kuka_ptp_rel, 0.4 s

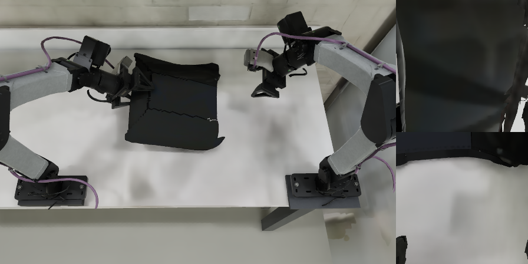R joints 21 93 67 -48 -29 -58, 291 -198 151, 6 54 -84, 99 -10 1, 88. L joints -27 89 49 -19 41 -45, 260 144 130, 6 -76 -65, 7 -64 76, 89. Camera -228 -2 942, 41 -2 -91, -2 -100 2

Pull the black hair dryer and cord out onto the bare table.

R: PTP_REL {A1 0.03, A2 0.02, A3 0.09, A4 -0.06, A5 0.01, A6 0.03}
R: GRIP(89.5)
L: PTP_REL {A1 -1.66, A2 -0.11, A3 2.11, A4 -2.31, A5 -2.33, A6 -0.72}
L: GRIP(89.5)
